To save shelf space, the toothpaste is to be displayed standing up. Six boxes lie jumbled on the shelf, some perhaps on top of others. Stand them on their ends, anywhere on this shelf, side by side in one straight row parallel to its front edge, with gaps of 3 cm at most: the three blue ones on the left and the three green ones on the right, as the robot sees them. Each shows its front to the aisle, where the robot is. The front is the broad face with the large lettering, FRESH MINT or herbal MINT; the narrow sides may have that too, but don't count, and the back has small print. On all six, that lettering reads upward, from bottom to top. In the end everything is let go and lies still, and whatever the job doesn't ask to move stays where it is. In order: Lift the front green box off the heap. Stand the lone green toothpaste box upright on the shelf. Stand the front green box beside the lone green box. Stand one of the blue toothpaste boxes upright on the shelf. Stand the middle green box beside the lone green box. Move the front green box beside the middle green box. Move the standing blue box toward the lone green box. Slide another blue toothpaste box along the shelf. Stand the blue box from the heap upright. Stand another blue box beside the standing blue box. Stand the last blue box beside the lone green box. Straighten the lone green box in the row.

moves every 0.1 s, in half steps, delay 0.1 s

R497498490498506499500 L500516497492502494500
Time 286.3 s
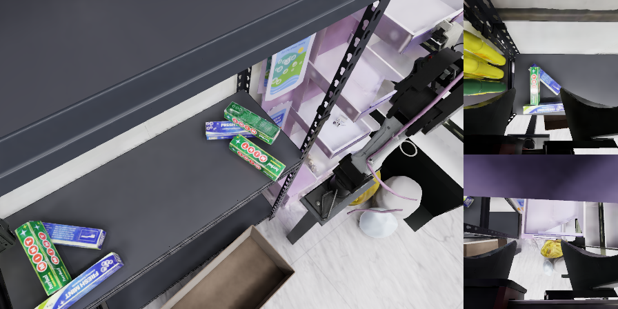C562 R622650392452556568582500558087 L388626279451555568581500559087

R496496479496512499500 L501532496484504488500
R490490470492516497500 L501546496477506480500
R490480463492522494500 L501548496475506476500
R490478457492526494500 L502544497476508472494
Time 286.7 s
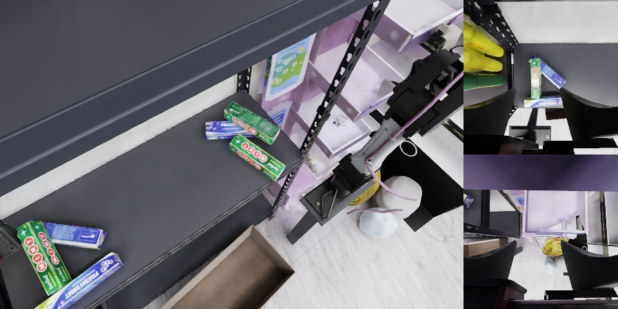C562 R621650389457558568584500554087 L388636277457569558581502558087

R488482453491528496500 L504538498477510470494
R483486450488532496500 L504532501480512470493
R482486447486536495500 L503530502482512471500
R478486443486540495500 L502532501482512471495
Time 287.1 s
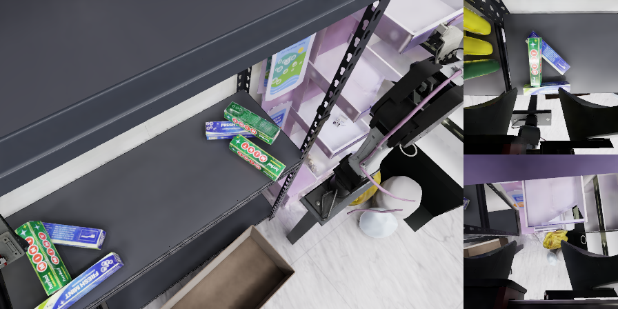C562 R619648382469563571591497542087 L388648274472586543582498557079

R474488441485544494500 L500534500482512471500
R470492440484546495500 L498538499480512470500
R468494439484548495500 L496542499481512468500
R468498439484548495500 L488550499484512468500
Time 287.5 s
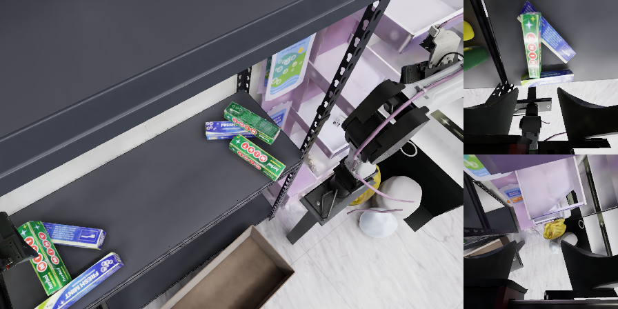C562 R614646374488569572597493523087 L389658270491596527583493555076

R469500442484548495500 L484556495486512469500
R480502457487538498500 L490538497492510477500
R480504460488536499500 L491548496494508481500
R474508461490534497500 L490562493494506481500
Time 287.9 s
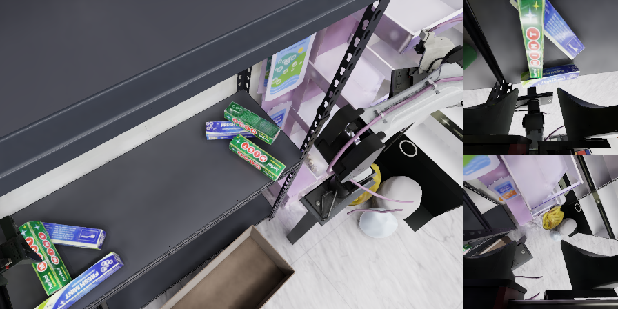C562 R610645366505573568599490504087 L386666269504598519583486554076

R472506461491530496500 L486570492494504481500
R460506453492534491500 L491546496498504486500
R452510444490538490500 L496518502503504492500
R465510454492532494500 L497502508505504496500
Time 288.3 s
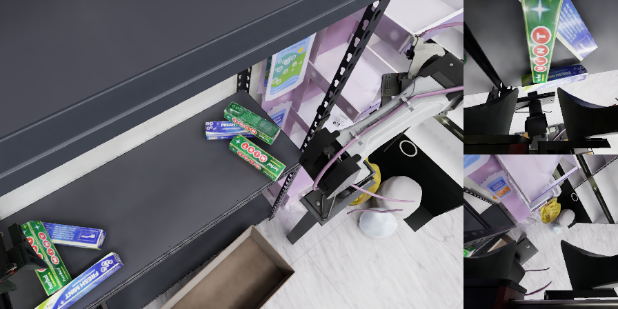C562 R603646360517575564598484493087 L385675267512598514582482554076

R468512446494530495500 L497500508
R463520440494528498500 L495500506
R459518442496522495500 L495500506
R456518442501512496500 L495500506
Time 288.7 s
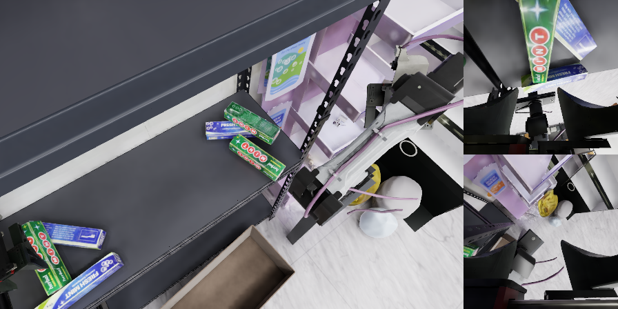C562 R596648352527575561596479483087 L385675268512598515583482553076

R456526439503504500500 L495500506
R454528438504500501500 L495500506
R465528444508498506500 L496500505
R469528454509492512500 L496498505
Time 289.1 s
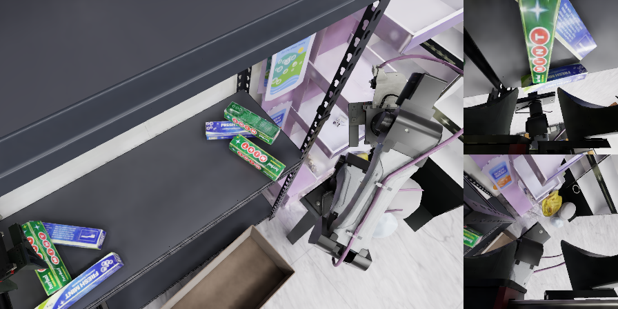C562 R586652343521574564598480492087 L385675268513598515583481553076

R467526470508474516500 L496498505
R470524480507470518500 L496498505
R472520487503470520500 L496498505
R472518487501468518500 L496498505
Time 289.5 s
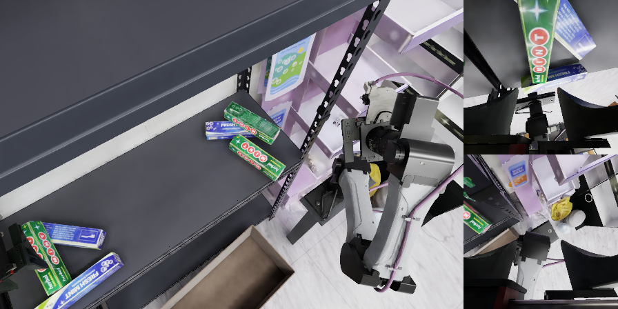C562 R580656340498573568598488515087 L385675268514598515583480553076

R472514487498468519500 L498498503
R474512485498466519500 L498498503
R473510482496464519500 L498498503
R473508480494464518500 L496496502
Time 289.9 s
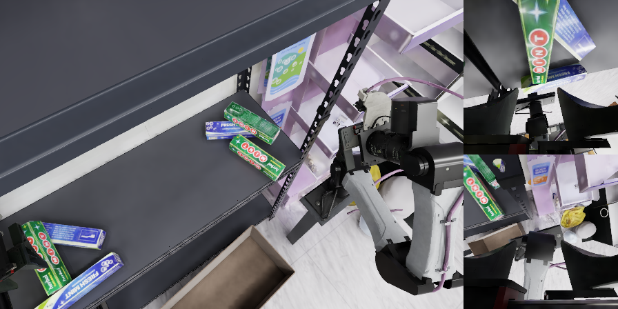C562 R575657338475573563592497540087 L385675268514598516583480553076

R475504476491464518500 L499498502
R473504472490462517500 L498496503
R474502468487460518500 L499496502
R475500466485460516500 L498496503
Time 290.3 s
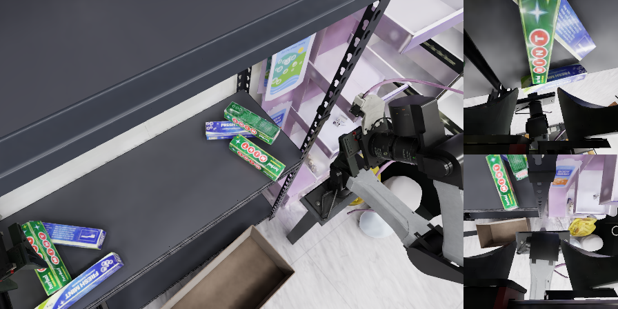C562 R571658335455573551579505561087 L385675268514598516583480553076

R478498463484458515500 L498496503
R480496460480460513500 L498496503
R480492460480460510500 L499496502
R478490459477458508500 L499496502
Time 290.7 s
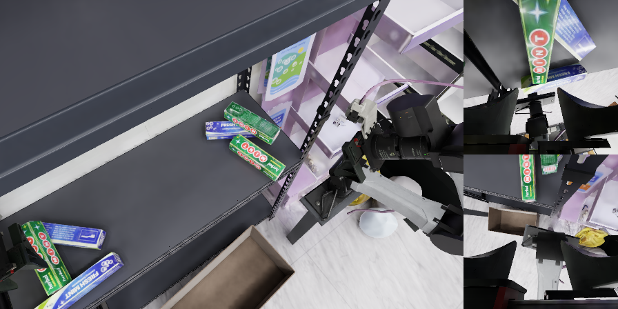C562 R568657330440573531559515579087 L385675268514598516583480553076

R470486463476458502500 L498496503
R464482465476458499500 L498496503
R442482481479464494500 L499496502
R426482492484468491500 L498496503
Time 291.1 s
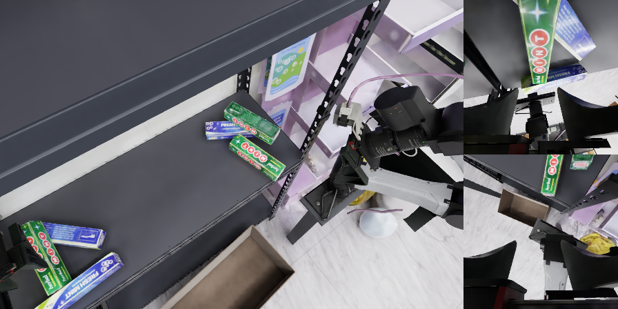C562 R562656325437577508540524588087 L385675268514598516583480553076

R437486497489474492500 L498496503
R442498511495490486500 L498496503
R440500533505506486500 L498496503
R429500541509506484500 L499496502
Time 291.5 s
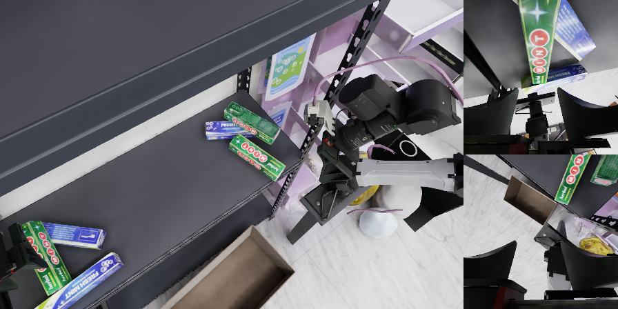C562 R550655326443582495529526592087 L385675268514598516583480553076

R453498532508506489500 L498496503
R456496542514508491500 L498496503
R449490552519510494500 L499496502
R436492565523512490500 L499496502
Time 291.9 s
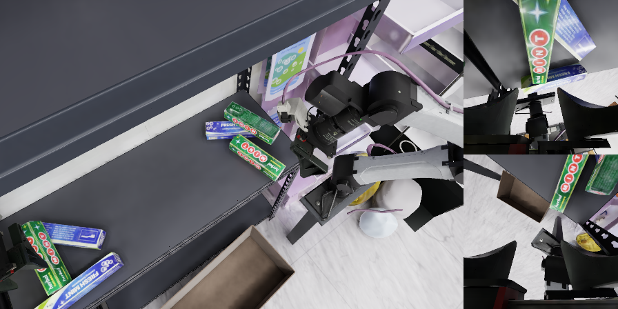C562 R542658332451587499534520592087 L385675268514598516583480553076

R456494552519510492500 L498496503
R463494560522512494500 L499496502
R461492571525512494500 L498496503
R453494585527514490500 L499496502
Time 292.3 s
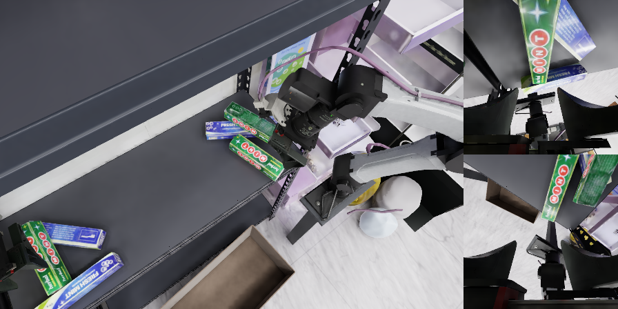C562 R534660339460591507540510591087 L385675268514598516583480553076

R467494573523512492500 L498496503
R473494575525512494500 L498496503
R472494584526512495500 L499496502
R468500596529514492500 L499496502
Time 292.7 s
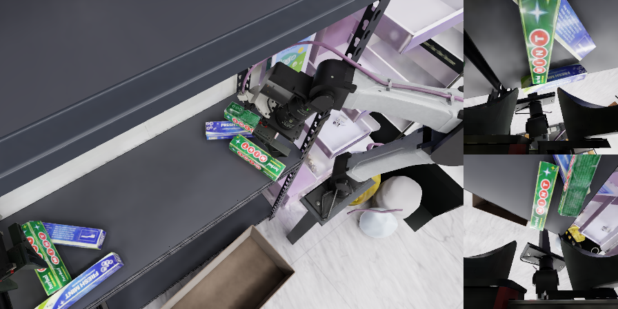C562 R529664350467593517546500589087 L385675268514598516583480553076

R479498577523510492500 L499496502
R484498578522510494500 L498496503
R482498584522510494500 L498496503
R482502587522510494500 L499496502
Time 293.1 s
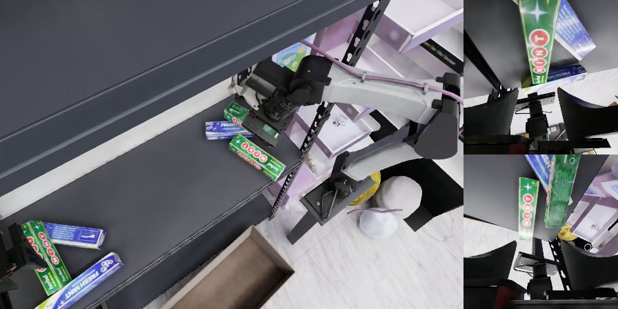C562 R525667361474593526551490586087 L385675268514598516583480553076

R488502576519508494500 L499496502
R492500564517506498500 L499498502
R492500554514504498500 L499496502
R494500545513504500500 L499496502
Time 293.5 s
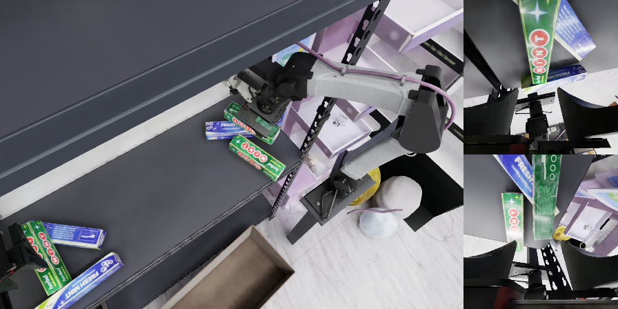C562 R524671369478592531553484583087 L385675268514598516583480553076

R497500538511504498500 L499496502
R500500533511504498500 L499498502
R503502530510504497500 L499498502
R503504530508504496500
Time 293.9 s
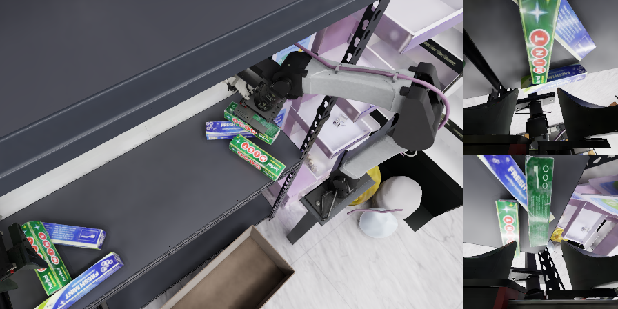C562 R522672373478591534554482582087 L385675268514598516583480553076

R507508528506504495500
R505508526505504496500
R506504522507502498500
R505500516507502498500
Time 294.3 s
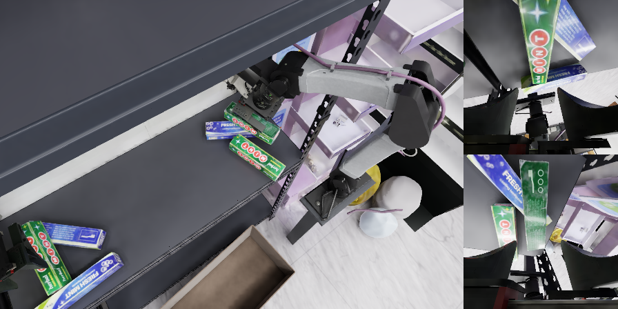C562 R522674375479591535555482581087 L385675268514598516583480553076

R508500513505502496500 L499496502
R509500512505502496500 L499496502
R509500512505502496500
R509500512505502496500
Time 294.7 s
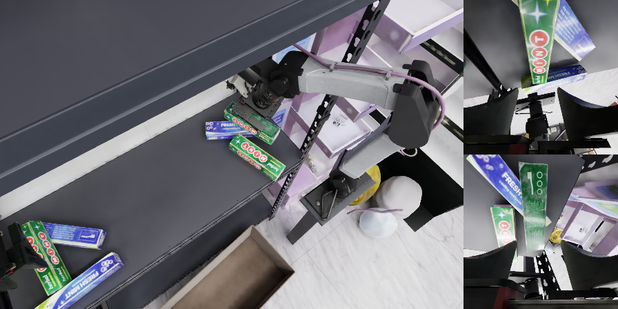C562 R522674376479591535555481582087 L385675268513598516583480553076

R507500510505502496500
R507500510505502496500
R508500509
R507500508
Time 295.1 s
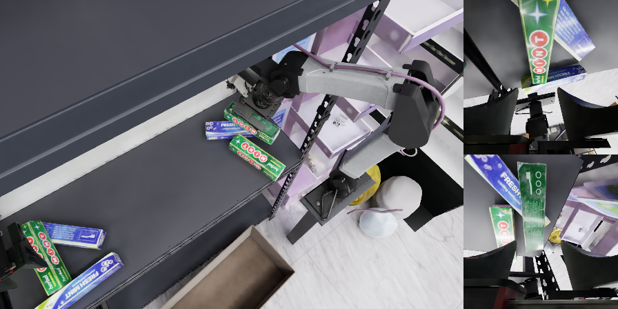C562 R522674376479591536555480581087 L385675268513598516583480553076

R505502506
R505500506
R505500506
R505500506
R505500506
R505500506
R505500506
R504500505
hold
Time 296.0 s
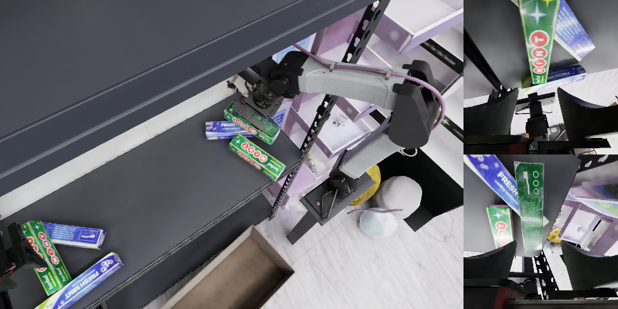C562 R523674377480591537555479581087 L385675268513598516583480553076

hold
hold
R497526498498502499500 L501526508502500501500
R494552495497502498500 L502550517503502502500
R495566494496502495500 L509566514
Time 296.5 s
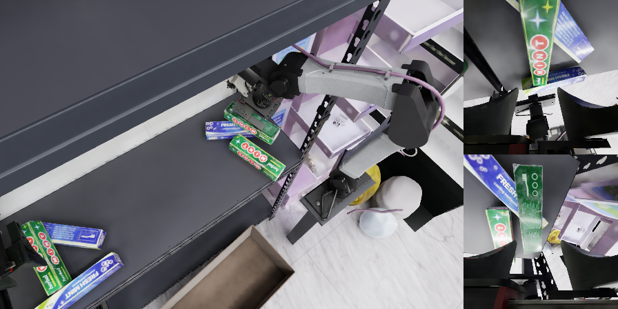C562 R522677378480590538555478581087 L382676271509597521584481552076

R493562492496502495500 L521576498492500494500
R492546494 L525572496489500492500
R492536494 L526566495489500492500
R492530494 L525558494489500492500
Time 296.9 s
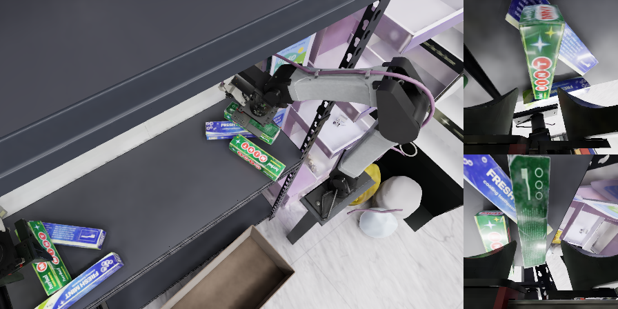C562 R522686378482591537555478580087 L382684273509597522584481551076

R493526492 L523552492490500493500
R493516492497500500460 L523542490488498493460
R494508491497500500460 L522534487488498493460
R493502492499500502460 L521530486489500494460
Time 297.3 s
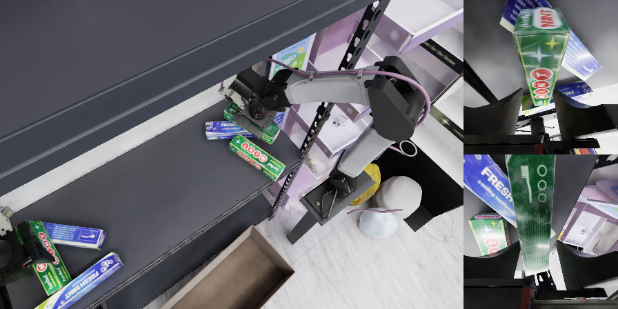C562 R522689378483591537555478580053 L383687275510597522584480551037

R493502492499500502460 L518530483489500494462
R493502492499502502460 L518530483489500494466
R493502492499502502460 L518530483489500494468
R493502492499500502460 L518530483489500494468
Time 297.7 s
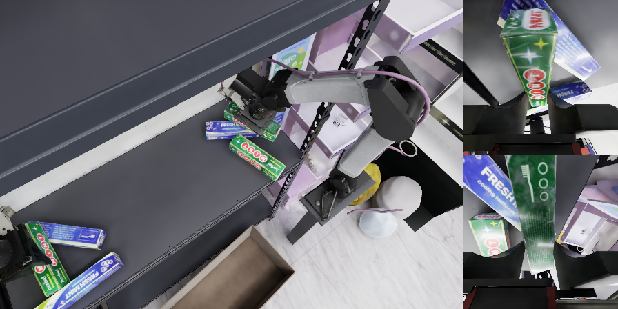C562 R522689378483591537555478580052 L383687275510597522584480551032

R493502492 L518530483489500494468
R493502492 L518530483489500494490
R493502492 L518528483489500494490
R493502492 L518528483489500494490
R493502492 L516528482489500494490
R492490494 L515516486489500494490
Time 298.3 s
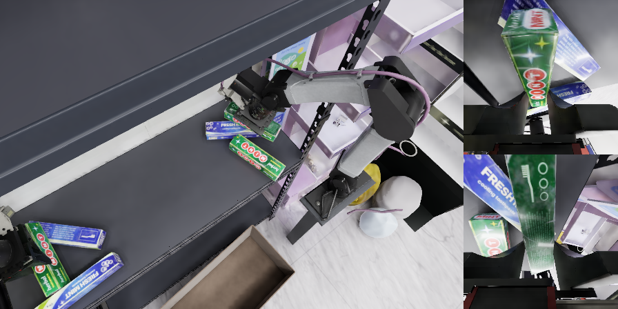C562 R522689378483591537555477580052 L383687275509597522583480552032

R490478497 L513504490489500494490
R484458501 L506484499492500497490
R478436506 L497462510496500499490
R469404514501500508490 L476432539508500509490
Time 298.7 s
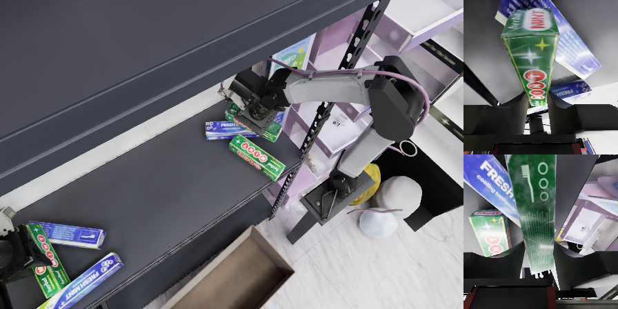C562 R523687377487593535554477581052 L384686273512598517583480552032

R463378520506500512490 L455406566524500518490
R465402516505500514490 L454414568527500520490
R472438514505500514490 L464434551522500517490
R484466508503500510490 L478454533516500512490
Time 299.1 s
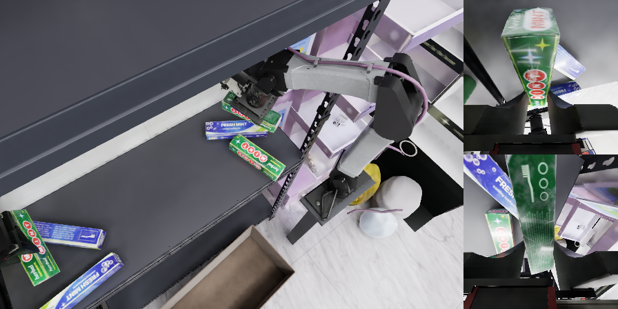C562 R520675378485592536555478580052 L379676281505596527584481551032

R488472506502500507490 L480458530514500511490
R488472506504500508490 L479458532514500511490
R488472506504500508490 L479458532514500511490
R487472508504500508490 L480460530514500511490
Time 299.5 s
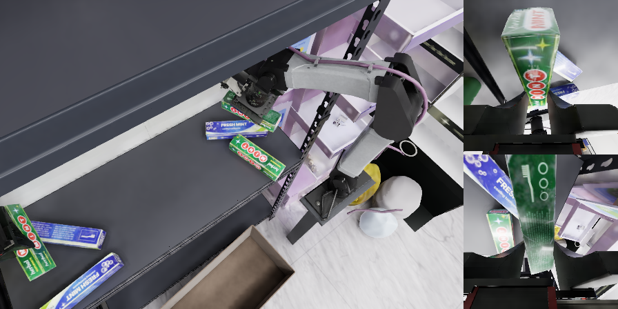C562 R520675378486592535555478580051 L377673283503596529585482550032

R488472506504500508490 L480462530514500511490
R485472506504500508490 L480462530514500511490
R485472506504500508490 L481462528513500510490
R487472508504500508490 L485466524511500508490
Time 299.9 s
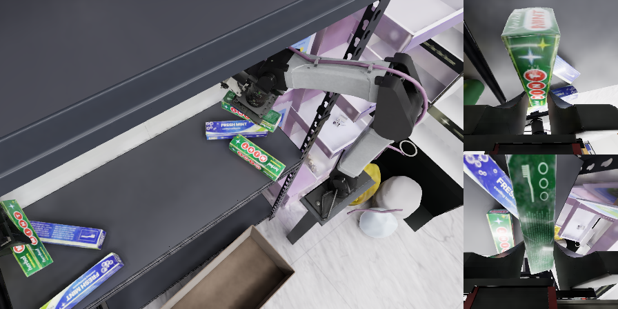C562 R520675378486592535555478580051 L376671285501595532585482549032

R487472508504500508490 L487472520510500507490
R487472508504500508490 L488474519510500507490
R487472508504500508490 L490474517510500507490
R487472508504500508490 L490476517508500506490
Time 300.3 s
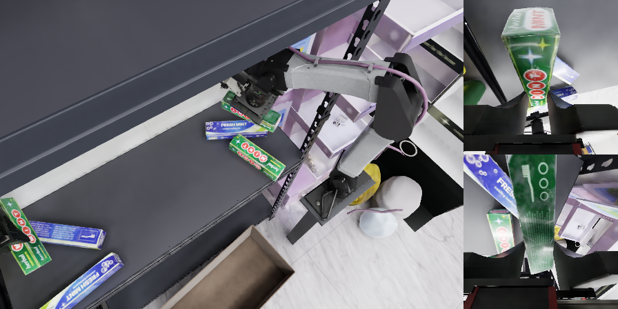C562 R520675378485592535555478580051 L375671285501594533585482549033

R488474506502500507490 L491476516508500506490
R492480504 L491476516508500506490
R497488500 L491476516508500506490
R500492500 L491476516508500506490
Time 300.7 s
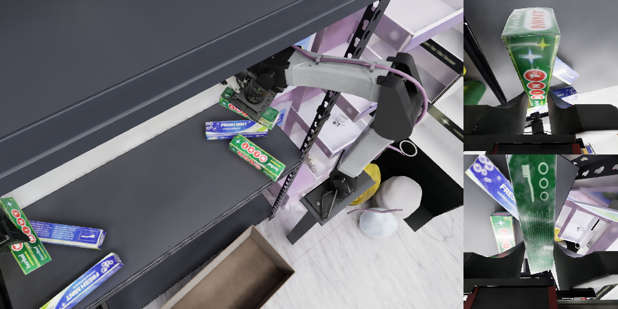C562 R518673379484592536556478580051 L375671285501594533585482549033

R500492500 L491476516508500506490
R500492500 L491476516508500506490
R500492500 L494482511506500505490
R499492502 L498490506
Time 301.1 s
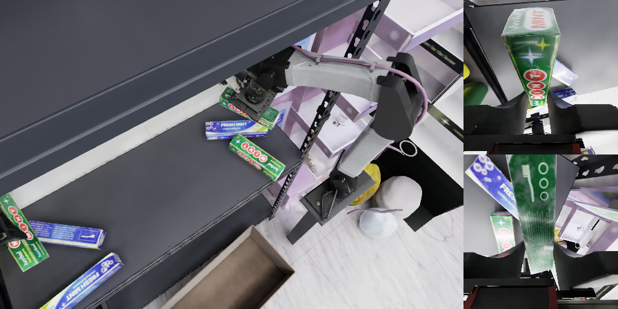C562 R518673379484592536555478580051 L374669287499593535586483549033

R499492502 L500492503
R499492502 L500492503
R499494502 L500492503
R499494502 L500492503
R499494502 L500492503
R499494502 L500492503
R499494502 L500492503
R502494501 L499492502
R502496501 L499492502
L499494502
L500494500
L500494500
L498494499
L498494499
L498494499
L498494499
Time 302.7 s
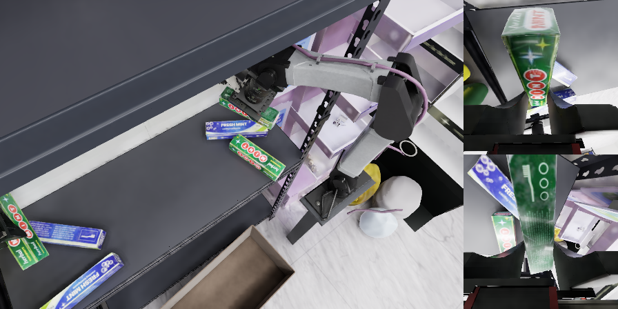C562 R518672379483592536556479580051 L374669287499593536586483549033

L498494499
L500494500
L500494500
R485504474498500503490 L520490510509508502490
R471510448494500505490 L539484522516516502490
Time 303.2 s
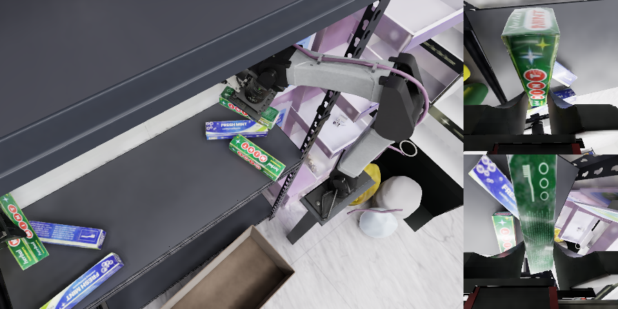C562 R518672378482591536556479580050 L374668288498593537586483548033

R473510450494500505490 L542486517514516501490
R472516441492504504490 L556496512514518495490
R472520434490506503490 L564510511512522491490
R466524422489506504490 L575512517514526491490
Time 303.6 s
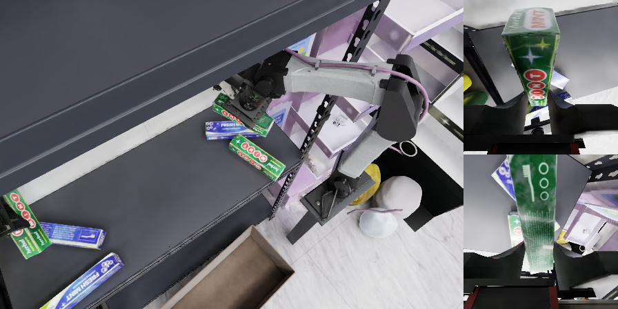C562 R511672369477592533555484582050 L380663294498588548590481539034

R469528419488506503490 L580510517517528490490
R469534419486508502490 L578506516517530490490
R467540418486508502490 L578508513517530490490
R479540442488508499490 L559514504512524491490
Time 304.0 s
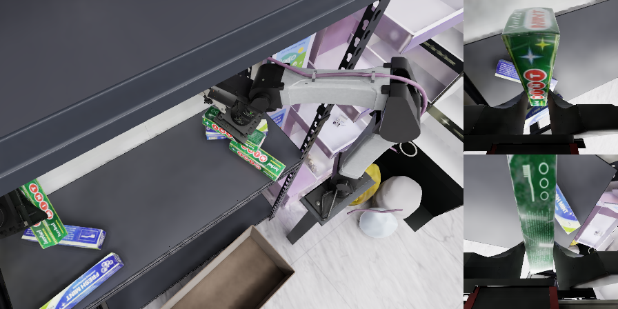C562 R505672356472592529556491583050 L390662299505581558594477524034

R480552443488508496490 L564516505512524491490
R481562438489508494490 L568516509513528492490
R479568432489506494490 L576514512516530492490
R488578436489506492490 L585514514519534492490
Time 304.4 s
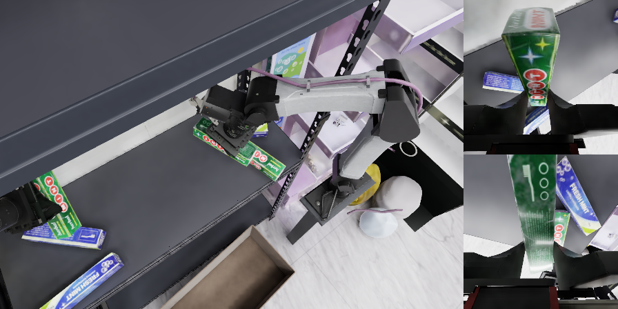C562 R498675346468591525557497582050 L398661304512575565596474511034

R492586447492506491490 L591514516522536494490
R503578462493506490490 L575516507515532494490
R512580477495504486490 L578518503515532494490
R515580486497504488490 L581518509519534494490
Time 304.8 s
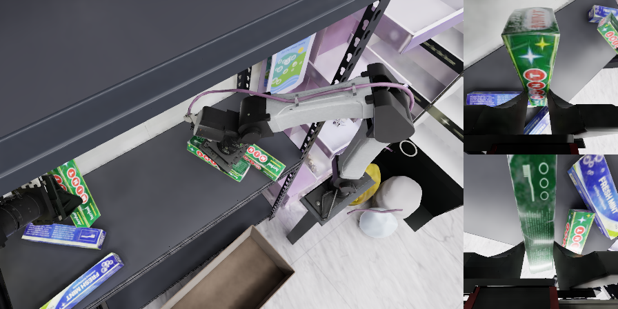C562 R495681340466591523558502581050 L409659309522565573596474494034

R517572490498502486490 L572520501515530494490
R523572490498502483490 L578520499515534494490
R520570493498500486490 L582520504518536496490
R520562493500500487490 L571520499514532495490
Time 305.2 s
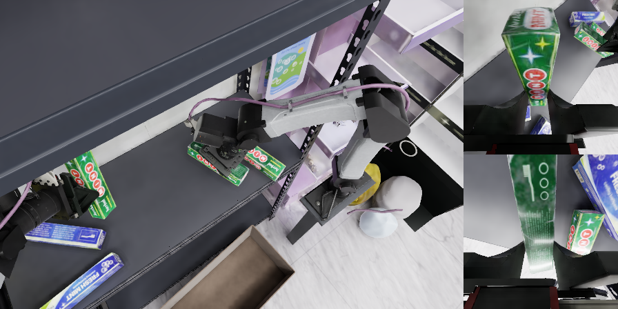C562 R494686340466591522559503581050 L420658314534553578594476476034

R525566494499500484490 L574522495514534495490
R522568494499500484490 L577524501518534496490
R522564494499500484490 L568526496512530497490
R526564495499500484490 L574536491511532498490
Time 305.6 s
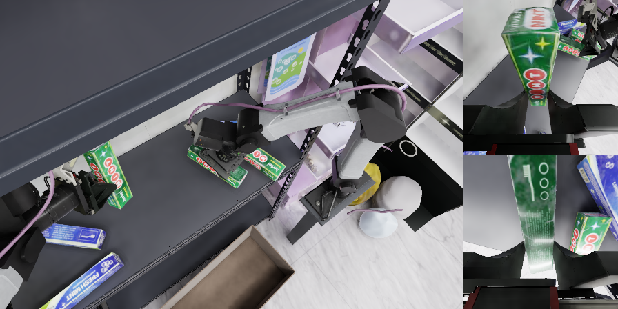C562 R494691340467592522559502581050 L431656317546542579589480459034

R525562494500500487490 L578540496516534499490
R525556494500500487490 L565544494508530499490
R528558493499500484490 L569556492506532499490
R525556494501500486490 L574556495512534501490
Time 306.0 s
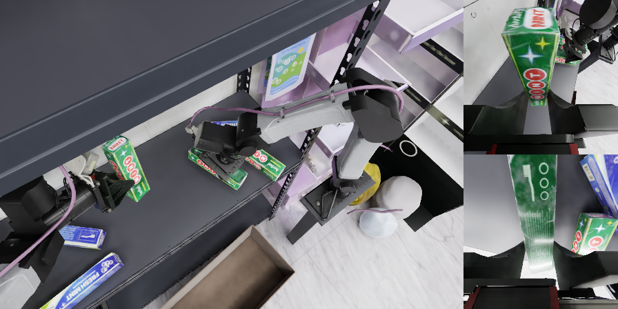C562 R494693340466591522559502580050 L440654319556530577583487445034

R525552494501498486490 L562552491507530500490
R526548495499500484531 L567560488507532500490
R525544496501500486531 L572560491514532501490
R525544496500500487527 L583572490516536502490
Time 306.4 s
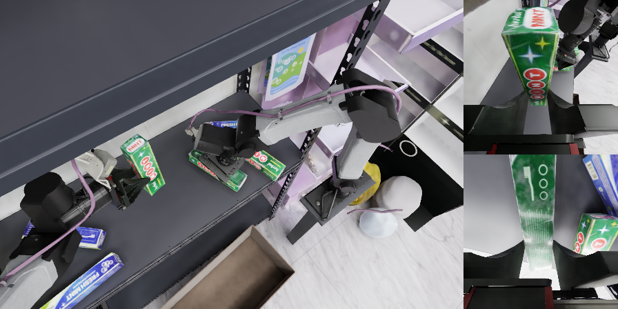C562 R494694339466591522559502581079 L451654322567518572574497433034

R525544496500500487500 L579586485512536504490
R531530496499500484500 L561594486506530505490
R535516494499500484500 L548598483504524505490
R534490491499500484500 L532600481499518504490
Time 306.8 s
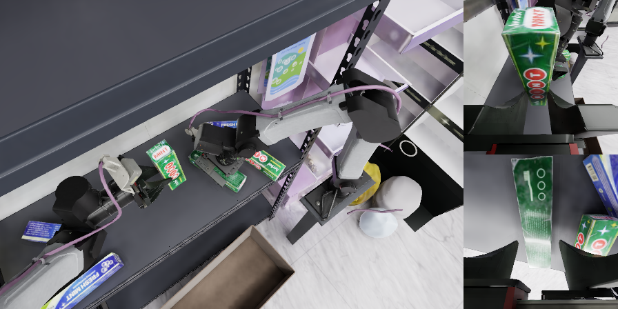C562 R495695339468592522559501581081 L463660324577509563563506422034

R524464491500500490500 L522600481495512504490
R512436491 L510596480489508504490
R508424493498500499500 L506590479486506505490
R510434503491500488500 L504572478486506505490
